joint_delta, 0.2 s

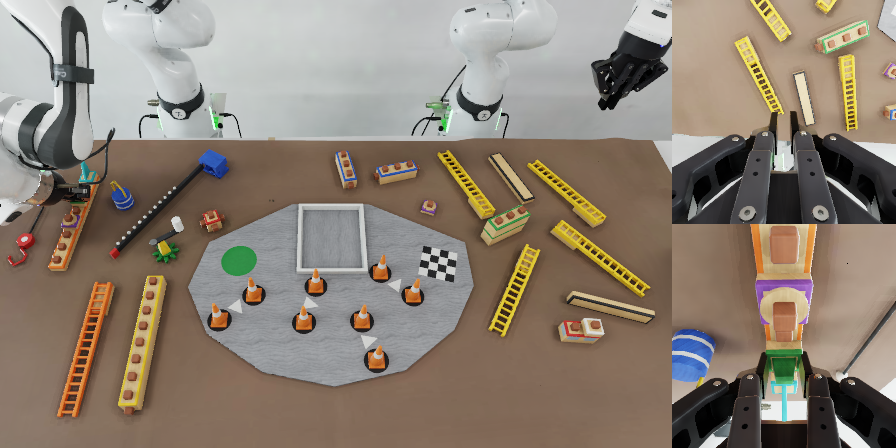R joints -4 9 -17 -129 -8 109 -15, 357 -581 40, -51 1 -86, -2 -100 1, 31. L joints 1 -36 8 -132 4 97 6, 355 503 316, 0 0 -100, 6 -100 -1, 14. Camera 1055 -45 890, -59 4 -81, 3 100 3

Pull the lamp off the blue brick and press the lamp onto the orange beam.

R501496500492499504502474 L500500500500500500500499
